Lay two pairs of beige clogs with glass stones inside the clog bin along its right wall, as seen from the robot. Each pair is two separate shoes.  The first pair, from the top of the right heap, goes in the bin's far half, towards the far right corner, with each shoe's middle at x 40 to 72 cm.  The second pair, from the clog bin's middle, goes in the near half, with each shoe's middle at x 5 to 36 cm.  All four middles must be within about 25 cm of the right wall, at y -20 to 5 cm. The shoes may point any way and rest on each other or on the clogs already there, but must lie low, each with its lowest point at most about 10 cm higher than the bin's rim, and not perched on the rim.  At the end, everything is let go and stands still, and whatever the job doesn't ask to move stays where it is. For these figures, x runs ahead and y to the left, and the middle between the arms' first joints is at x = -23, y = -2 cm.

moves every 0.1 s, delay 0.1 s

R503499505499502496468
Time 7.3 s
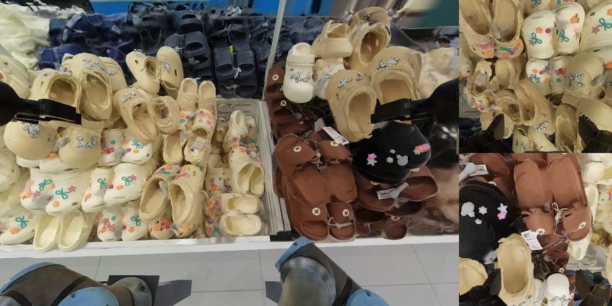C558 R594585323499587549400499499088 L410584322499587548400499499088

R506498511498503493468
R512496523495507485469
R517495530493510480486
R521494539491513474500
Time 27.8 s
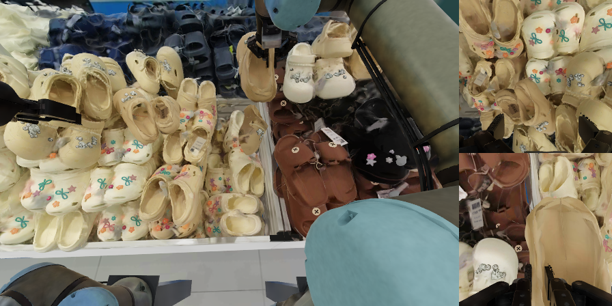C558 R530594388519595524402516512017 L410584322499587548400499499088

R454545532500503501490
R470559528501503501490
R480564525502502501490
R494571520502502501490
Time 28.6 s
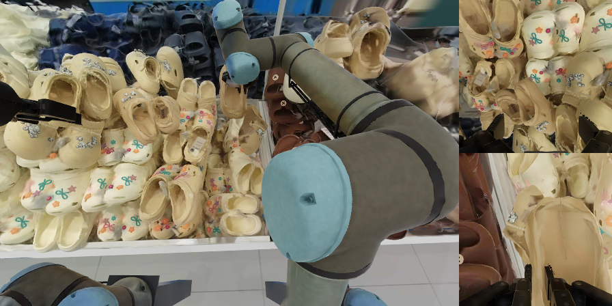C558 R517639404518595527403514519017 L410584322499587548400499499088

R499575502
R499574500502500500490
R499573500502500500490
R499562500
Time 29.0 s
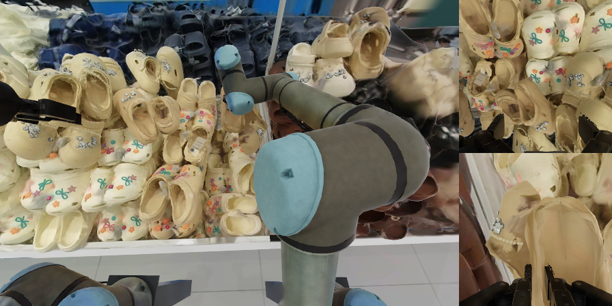C558 R516663405518594529403513519017 L410584322499587548400499499088

R499551499
R499534499
R499526499500500499490
R500519499
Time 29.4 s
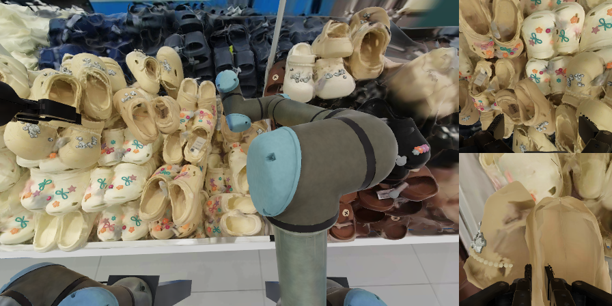C558 R516680405518593531403513519017 L410584322499587548400499499088

R500519499
R500512499
R500506499
R500503499
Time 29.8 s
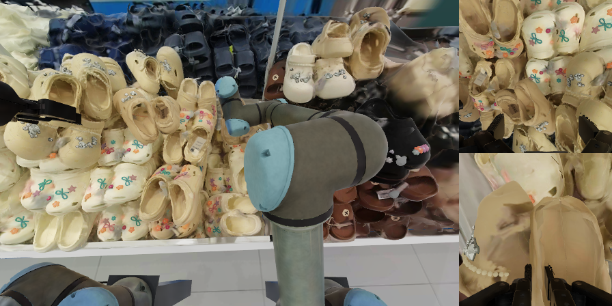C558 R516684405519593531403513519017 L410584322499587548400499499088

R500503499
R500503499
R500503499
R500503499
R500502499
R500502499500500500531
R500502499500500500531
R500502499500500500531
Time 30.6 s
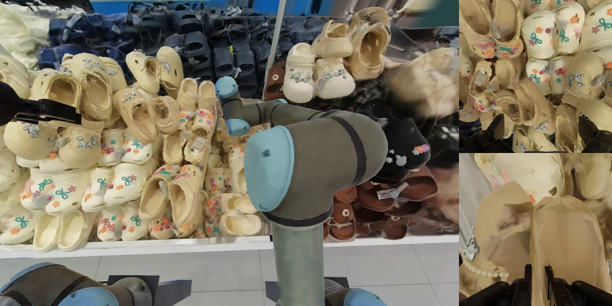C558 R516684405519593531403513519027 L410584322499587548400499499088

R500501499500500500521
R500501499500500500508
hold
hold
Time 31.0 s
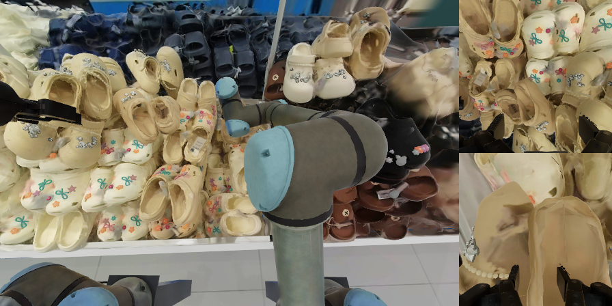C558 R516684405519593531403513519048 L410584322499587548400499499088

hold
R498492497
R496483494
R494463488
R492450485
R492435482500499500500
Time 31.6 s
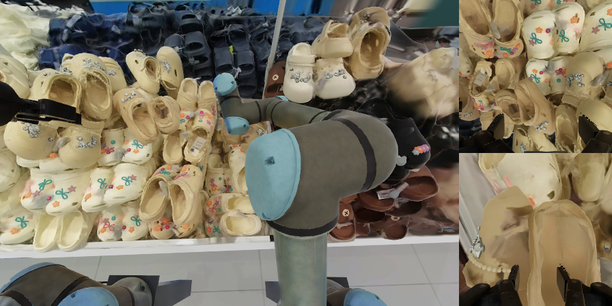C558 R514674401519593531403513519048 L410584322499587548400499499088

R492430482
R495425484501498500500
R496425485501497500500
R503426484501496501500
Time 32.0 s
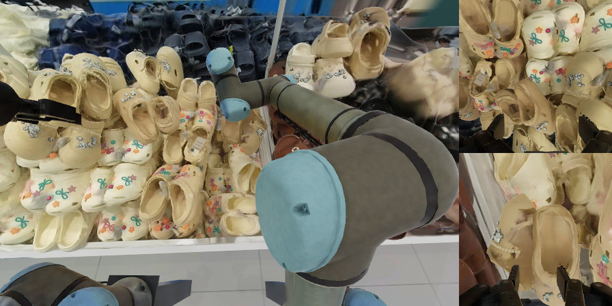C558 R511648395518593532402513517048 L410584322499587548400499499088

R507426482501496501500
R517430479502497502500
R523432477502497502500
R533437474502497503500
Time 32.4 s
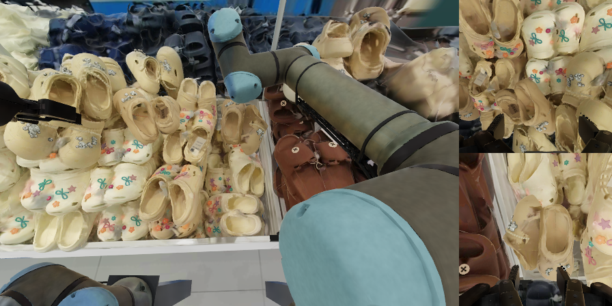C558 R515625388515593534402511513048 L410584322499587548400499499088

R537441472502496503500
R540443471503496503500
R539444470503497503500
R542448468503497503500 L502505507499497501469
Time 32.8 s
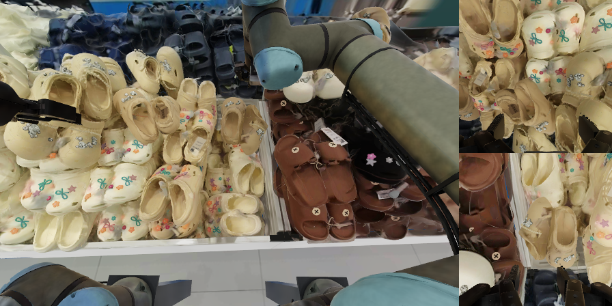C558 R528603378510592537401507509048 L410584322499587548400499499088

R546452465503497503500 L504509513499493503469
R551463461503497503500 L508520528497486506469
R554472458503498502500 L510527537496481508484
R556485455502498502500 L514535549495475510500
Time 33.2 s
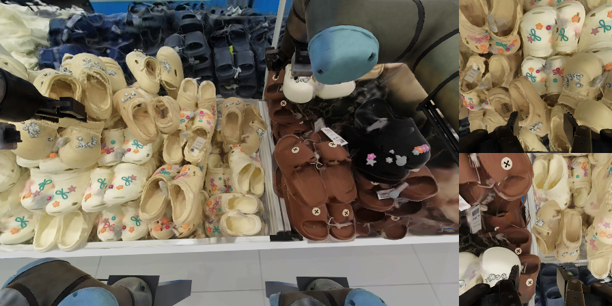C558 R548586363505591541400503505048 L412591330486589544402493484057

R557490453502498501500 L515536553495473511500
R558495452502498501500 L517538556495471511500
R558495453 L517538555494472511500
R557496453502499501500 L517538555494471511500
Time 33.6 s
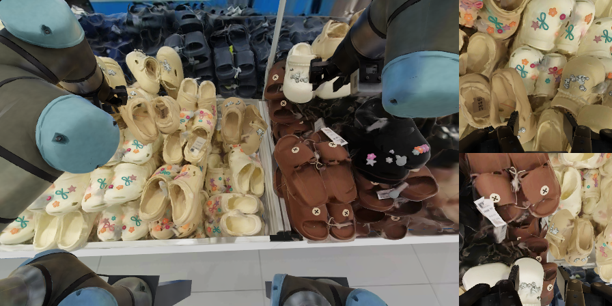C558 R569583345503590544400501503048 L418604350460587529415478452057

R557495453502499501500 L517539555494472511500
R553496456503498501500 L515536551495474510500
R550496460 L514533546496476510500
R536498470 L510524534497482507500
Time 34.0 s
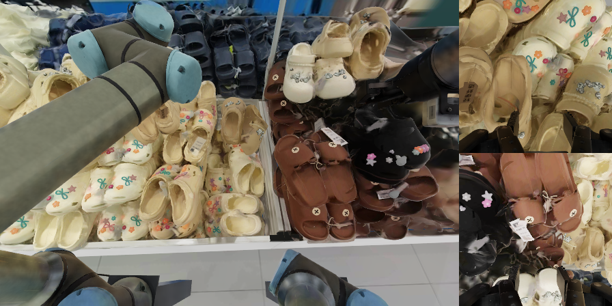C558 R586582331501589546400500501048 L424616367444583509437465431057

R526498478501500500500 L507518524498487505500
R512499490 L502508511498494502500
R505499496 L501504505
R500500500
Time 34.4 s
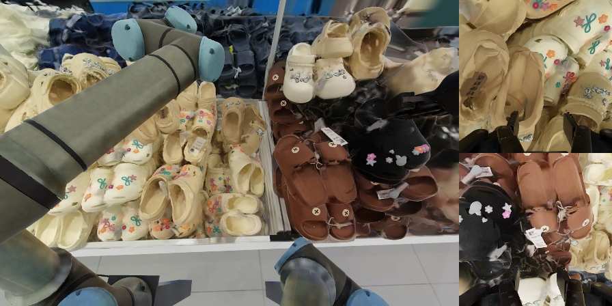C558 R595581324501588547400500501048 L426622375439579497450459423057

hold
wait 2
L495506500
L491512499
L481524499
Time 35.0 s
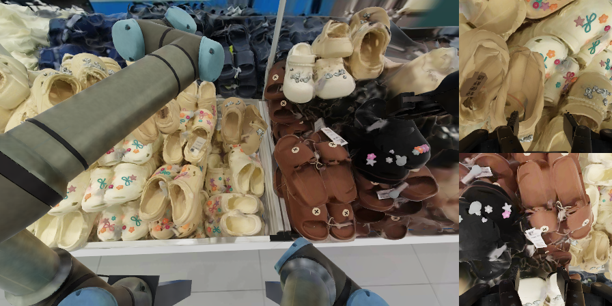C558 R595582324501588547400500501048 L425624375439579497450459423057

L476530499500501500500
L471535499
L472534498
L477528499500501500500
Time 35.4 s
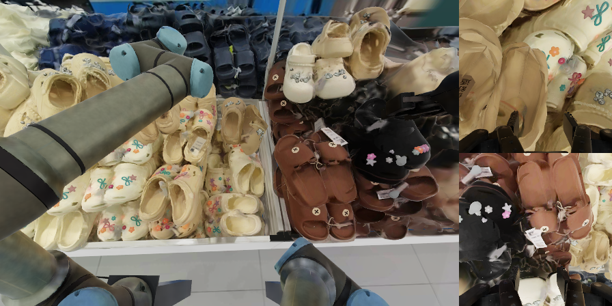C558 R595582324501588547400500501048 L417634375439579498450459424057

L483522499
L488516500
L489514499
L493508499
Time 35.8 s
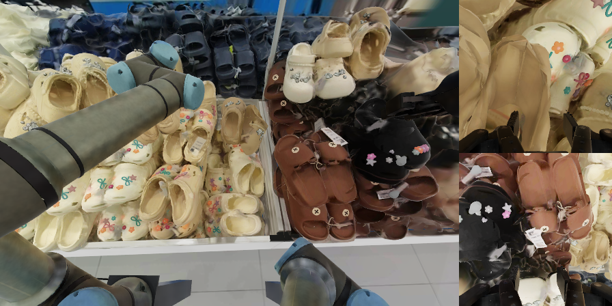C558 R595581324501588547400500501048 L410643375439580498449459424057

L497503499
hold
hold
L500500500500500501460
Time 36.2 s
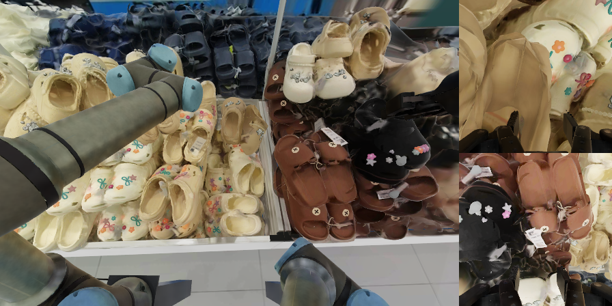C558 R595581324501588547400500501048 L409644375439580498449459424057

L500500500500500501460
L500500500500500500460
L500500500500500500460
L500500500500500500475
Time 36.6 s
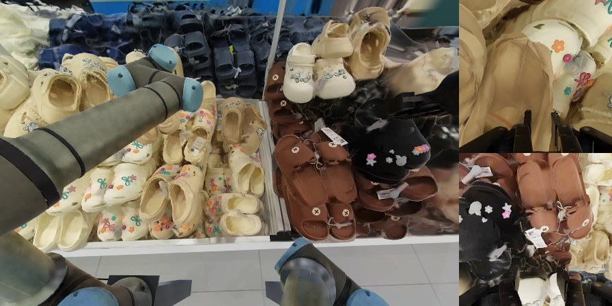C558 R595581324501588547400500501048 L409644375439579498449459424024

L500499500501500500479
L500500500501500500479
L500500500500500500479
L502492498
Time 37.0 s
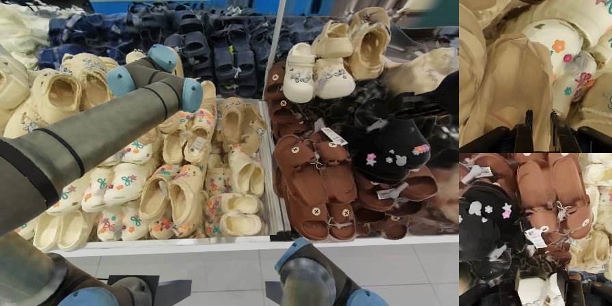C558 R595581324501588547400500501048 L409644375439579498449459424022

L504485496
L509470493
L512461490
L514454489
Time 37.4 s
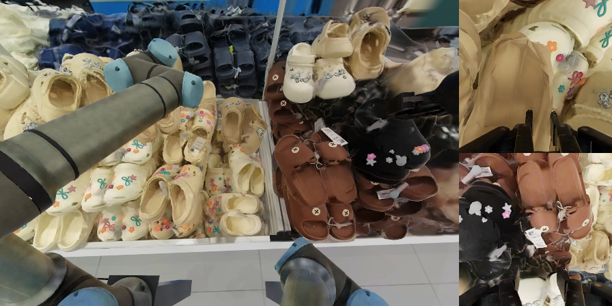C558 R595581324501588547400500501048 L411637373439579498449458425022

L514454488
L511463491
L508472493
L504487497
